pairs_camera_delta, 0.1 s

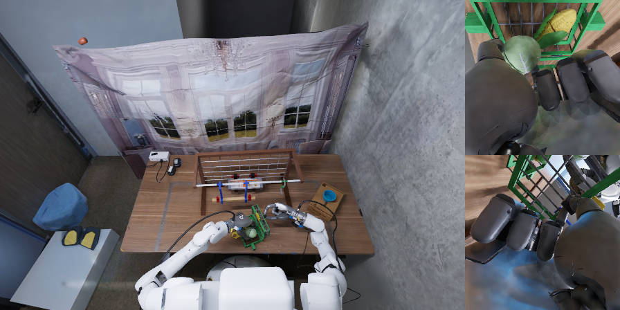R 189 345 1265, -87 49 3, 39 72 -58, 8, tips -44 -158 227, -45 -173 229, -17 -147 130, 6 -146 128, 25 -145 122. L 98 442 1274, 14 67 73, 47 -69 55, 52, tips -84 136 220, -86 200 220, -37 148 124, -17 150 124, 3 154 118. Camera 1346, -3 -63 -77

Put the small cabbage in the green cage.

R: position x=+0 y=+0 z=+0 rotation rx=+0.0 ry=+0.1 rz=+0.0 grip=-8 thumb thumb_x=+0 thumb_y=+0 thumb_z=+0 index index_x=+0 index_y=+0 index_z=+0 ring ring_x=+0 ring_y=+0 ring_z=+0 little little_x=+0 little_y=+0 little_z=+0 | L: position x=+2 y=+14 z=+13 rotation rx=-0.4 ry=+0.1 rz=+0.0 grip=-45 thumb thumb_x=+0 thumb_y=+0 thumb_z=+0 index index_x=+0 index_y=+0 index_z=+0 ring ring_x=+0 ring_y=+0 ring_z=+0
